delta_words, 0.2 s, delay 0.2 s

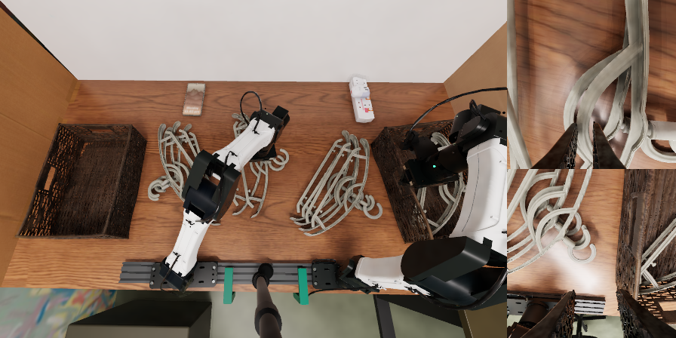R 415 579 184, 0 100 -1, 99 0 14, 31. L 5 755 329, -16 99 5, 97 15 18, 13. Camera 791, -1 93 36, 100 1 0

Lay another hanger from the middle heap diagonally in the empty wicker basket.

R right 0 open 1 L right 1 up 47 away 2 tipaway 0 close 13
